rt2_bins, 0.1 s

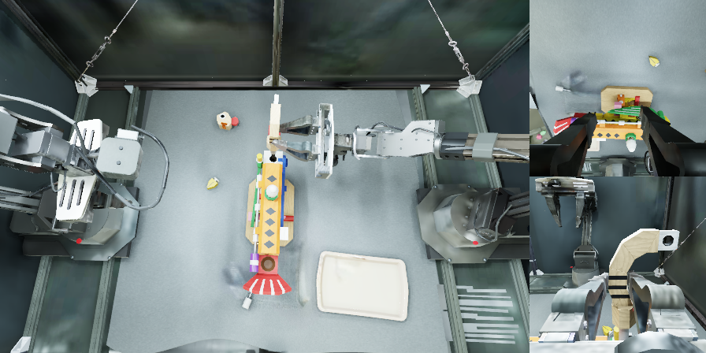R 129 7 267, 6 100 1, 100 -6 1, 20. L 3 273 315, -1 -30 -95, 100 0 -1, 39. Camera -146 29 828, 32 1 -95, 1 -100 0

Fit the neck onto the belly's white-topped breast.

0 128 128 128 127 128 128 255 128 128 128 128 128 128 87
